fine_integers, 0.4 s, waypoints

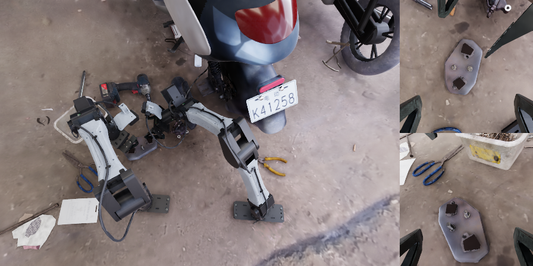R 287 246 128, -22 81 -55, 97 16 -16, 98. L 211 304 188, 34 -23 -91, -60 -80 -1, 98. Camera -149 18 952, 46 1 -89, 7 -100 2
28692,24648,12844,-15081,-16293,-6374,9762,21075,30419,18807,28100,-9325,6123,9763

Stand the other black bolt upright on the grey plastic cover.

28947,24274,14844,-14978,-16314,-6835,9804,21122,30489,18763,28143,-9321,6090,9820
